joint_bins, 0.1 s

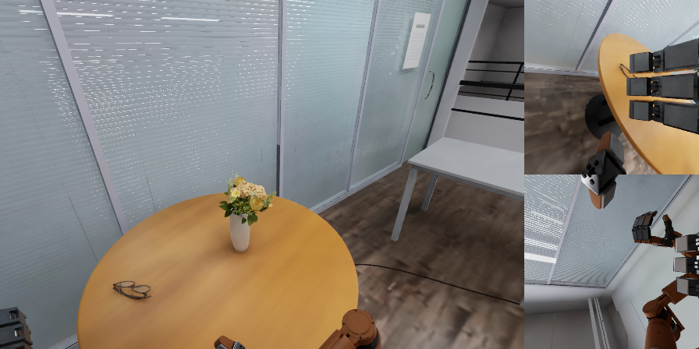R joints 113 -113 -84 -64 49 120 128, 319 109 236, 68 53 50, 73 -41 -55, 114, tips -129 -30 147, -226 -162 111, -203 -194 109, -176 -221 95. L joints -73 -61 -150 70 -129 -120 -64, 345 561 135, 34 13 -93, 93 -18 31, 41, tips -134 60 128, -137 109 127, -111 134 127, -87 159 115. Torso joints 576. Base. Head 0 28. Camera 76 0 754, 89 1 -46, 0 -100 -2

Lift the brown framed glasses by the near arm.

128 128 128 128 128 128 128 255 128 128 128 128 128 128 128 128 128 128 128 128 128 128 128 128 128 128 128 86 128 128 128 128 128 128 128 128 128 128 128 128 128 132 129 127 128 128
